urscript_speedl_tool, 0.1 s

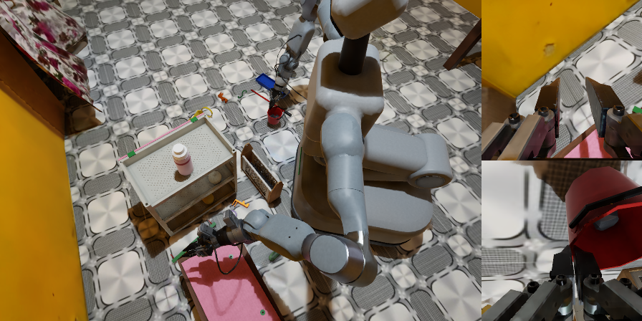R 175 1256 1088, -31 86 -40, 61 -14 -78, 3. L -202 1013 201, -88 41 -24, -2 49 87, 23. Camera 1366, 0 87 50, 100 0 0

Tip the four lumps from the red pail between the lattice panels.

speedl(in_tool([-0.001, -0.004, 0.008, 0.00, 0.00, 0.00]), a=5) # right
rq_move(255) # right
speedl(in_tool([0.000, 0.000, 0.000, 0.00, 0.00, 0.00]), a=5) # left
rq_move(194) # left
